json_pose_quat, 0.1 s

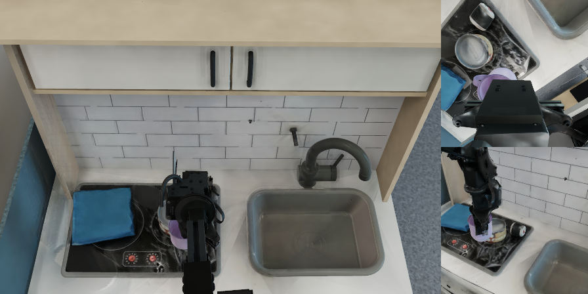R 236 30 170, 7 6 -100, -64 -76 -9, 6. Camera -182 -16 945, 61 1 -79, 2 -100 0
{"arm": {"position": [0.236, 0.030, 0.170], "rotation": [0.040, -0.938, 0.343, -0.021], "gripper": 0.006}}

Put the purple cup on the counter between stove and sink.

{"arm": {"position": [0.218, -0.004, 0.166], "rotation": [0.039, -0.918, 0.395, -0.020], "gripper": 0.000}}
